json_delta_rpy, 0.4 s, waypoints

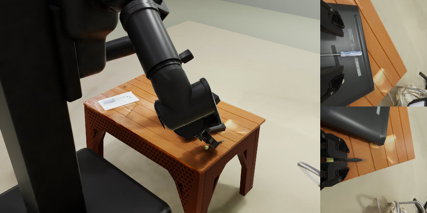R 308 -306 22, 61 -11 -78, -21 -98 -3, 8. L 426 -97 79, 46 -33 -82, -59 -81 0, 66. Camera -545 -827 800, 62 58 -53, 68 -74 0

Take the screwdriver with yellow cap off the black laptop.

{"right": {"position": {"x": 1.3, "y": -0.6, "z": -5.1}, "rotation": {"roll": 0.0, "pitch": -0.1, "yaw": 0.0}, "grip": 0.00}, "left": {"position": {"x": 8.3, "y": -12.9, "z": -11.9}, "rotation": {"roll": 0.0, "pitch": 0.0, "yaw": 0.4}, "grip": 0.80}}
